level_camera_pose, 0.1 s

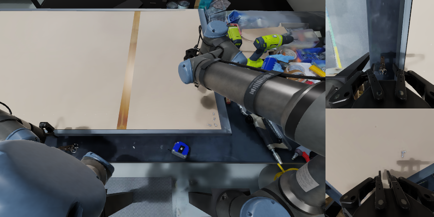R 191 635 482, 0 100 0, 55 0 84, 20. L -485 662 166, 0 100 0, -1 0 100, 60. Camera 692, 1 89 46, 100 -1 0
R548659371500600500555500584020 L379666291500600500499500600060

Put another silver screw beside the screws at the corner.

R548662388500600499556500583020
